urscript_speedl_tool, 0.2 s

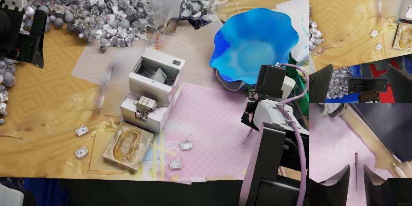R 287 765 420, 33 83 46, 82 -1 -57, 22. L -277 485 422, 12 87 48, 97 0 -25, 87. Camera 802, 0 84 54, 100 0 0

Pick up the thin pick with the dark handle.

speedl(in_tool([0.000, -0.001, 0.004, 0.00, 0.00, 0.00]), a=5) # right
rq_move(190) # right
speedl(in_tool([0.000, 0.000, 0.000, 0.00, 0.00, 0.00]), a=5) # left
rq_move(0) # left
